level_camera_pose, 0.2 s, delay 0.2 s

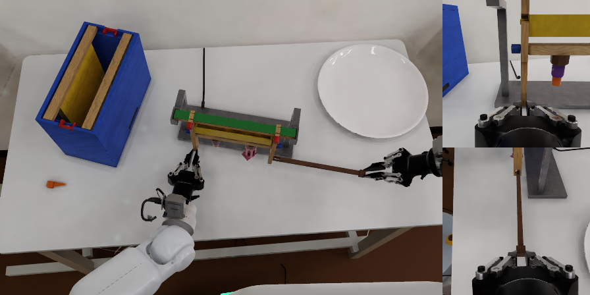R 372 1026 382, -64 76 13, 18 -1 98, 16. L -70 1034 446, 17 34 93, 98 -1 -18, 10. Camera 1081, 0 91 40, 100 0 0
R593757345436576513518499598016 L483758361517534593598499482010

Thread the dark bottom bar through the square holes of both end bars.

R591757346436576513518499598000 L482758361517534593598499482000
